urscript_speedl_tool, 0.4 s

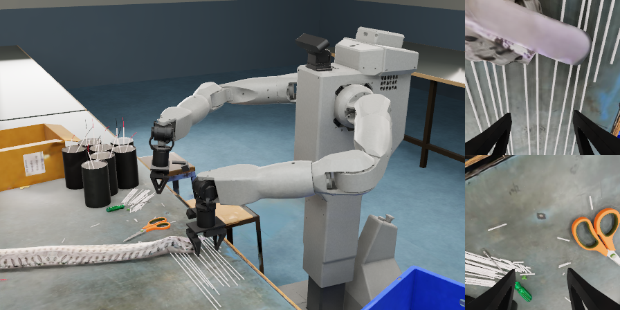R -266 778 1784, -9 99 -5, 9 -4 -99, 53. L -78 840 1452, 1 100 1, 88 -1 48, 62. Base. Camera 878, 0 34 94, 100 0 0

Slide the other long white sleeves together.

speedl(in_tool([-0.036, 0.110, 0.020, -0.09, -0.09, -0.69]), a=5) # right
rq_move(102) # right
speedl(in_tool([0.024, -0.082, -0.012, 0.04, 0.01, 0.01]), a=5) # left
rq_move(70) # left
set_base([0.000, 0.000, 0.000])
